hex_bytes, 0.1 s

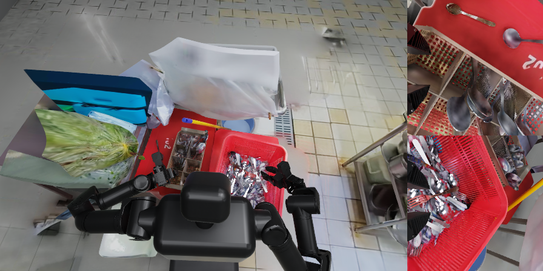R 339 1132 421, -46 66 59, 79 0 61, 31. L -184 1219 430, 12 93 34, 93 -23 30, 42. Camera 1386, 0 87 50, 100 0 0

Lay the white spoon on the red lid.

800800800800800800AA17608B384B88A74374F8C5
